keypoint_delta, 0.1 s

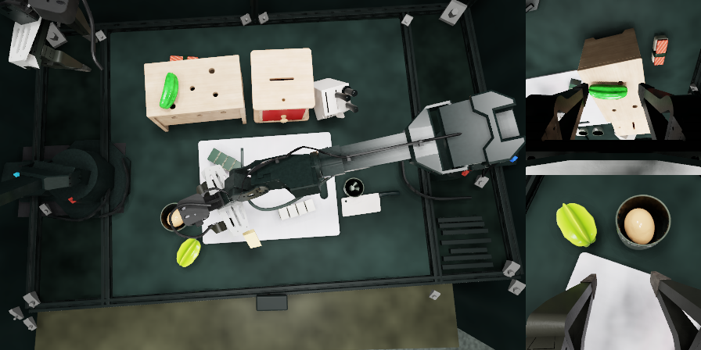R -127 650 4, -60 74 -30, -43 2 90, 55. L -328 489 299, 38 92 -5, 14 -1 99, 54. Camera 734, 0 99 14, 100 0 0

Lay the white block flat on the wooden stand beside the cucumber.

R537482502502507504504504515 L500500500501500505499500496
